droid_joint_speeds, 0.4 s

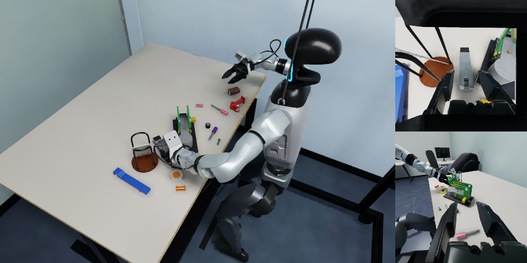R joints -6 -71 -5 -6 59 9 60, 275 -147 184, 39 90 -18, 92 -40 1, 36. L joints -45 81 -74 -1 -77 -10 -3, 333 212 62, 78 -38 -50, -44 -90 -1, 49. Camera -94 711 843, 35 -59 -73, -86 -52 1

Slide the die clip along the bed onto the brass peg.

[0.00, 0.00, 0.00, 0.00, 0.00, 0.00, 0.00, 0.56, 0.01, 0.00, 0.01, -0.01, 0.00, 0.01, 0.02, 0.39]
